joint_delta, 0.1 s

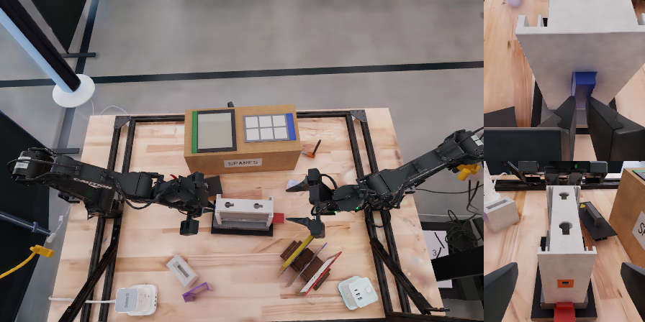R joints 21 56 33 -4 23 12, -52 -133 196, 8 90 -43, 100 -8 1, 79. L joints -7 76 39 -8 -1 -1, -33 103 113, -5 -71 -71, -100 8 0, 8. Camera -291 9 1034, 41 -1 -91, -3 -100 -1

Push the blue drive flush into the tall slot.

R500500500500500500501 L500508505505501501499
